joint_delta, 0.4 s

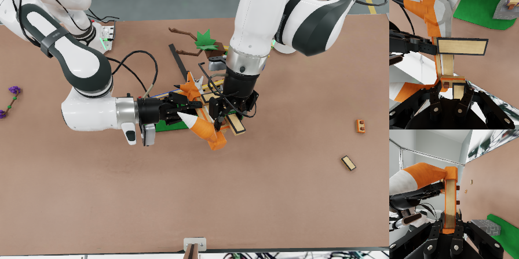R joints -10 35 51 -89 61 130 -25, 569 29 416, -14 96 -24, 20 -21 -96, 31. L joints 2 19 -47 -86 29 124 106, 629 116 438, 45 -14 -88, -34 89 -31, 63. Camera 867 30 1046, -34 -1 -94, 2 100 -2

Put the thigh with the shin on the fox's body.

R500499499498497497503469 L508497494493492501507460
